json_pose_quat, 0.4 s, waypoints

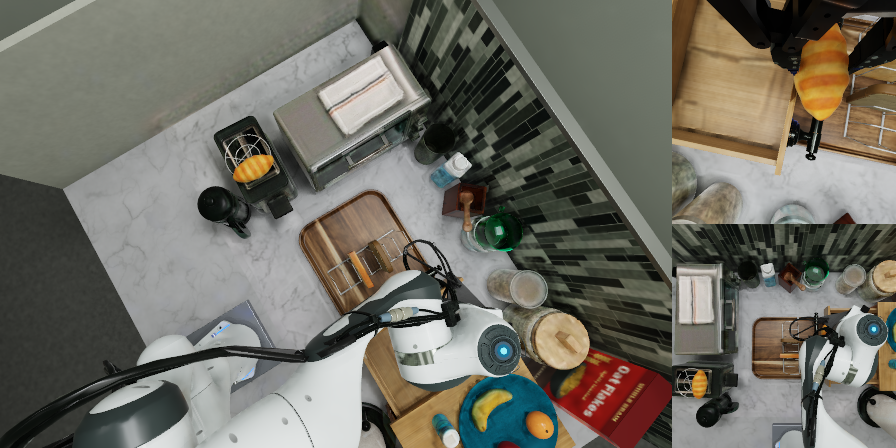R 528 -137 214, 0 1 -100, -20 98 1, 49. Camera 398 90 1043, 6 8 -100, 86 -52 1
{"arm": {"position": [0.528, -0.137, 0.214], "rotation": [0.001, 0.102, -0.995, -0.004], "gripper": 0.049}}

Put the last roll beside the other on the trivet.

{"arm": {"position": [0.471, 0.004, 0.239], "rotation": [0.000, 0.062, -0.998, -0.003], "gripper": 0.009}}
